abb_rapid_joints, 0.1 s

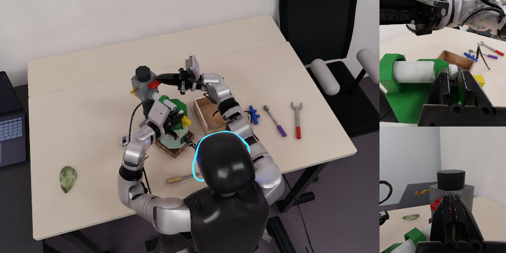R joints -91 -13 4 69 28 6 65, 427 58 281, 27 95 18, 96 -27 0, 0. L joints -52 37 4 -26 -51 72 -27, 322 25 221, 51 -82 -26, -85 -53 1, 12. Camera -237 159 1067, 50 -15 -85, -29 -96 0
T_ROB_R: MoveAbsJ [-90.7,-13.0,3.6,68.9,27.7,5.5,64.6], vmax, fine, tool0;
T_ROB_R: g_MoveTo 0.0;
T_ROB_L: MoveAbsJ [-51.8,37.4,3.8,-25.8,-50.7,71.7,-27.1], vmax, fine, tool0;
T_ROB_L: g_MoveTo 12.5;

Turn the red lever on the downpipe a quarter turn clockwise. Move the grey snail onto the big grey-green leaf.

T_ROB_R: MoveAbsJ [-87.0,-14.9,3.6,64.2,27.7,7.2,65.9], vmax, fine, tool0;
T_ROB_L: MoveAbsJ [-55.6,38.1,5.7,-24.6,-53.3,74.7,-25.4], vmax, fine, tool0;
T_ROB_L: g_MoveTo 5.0;
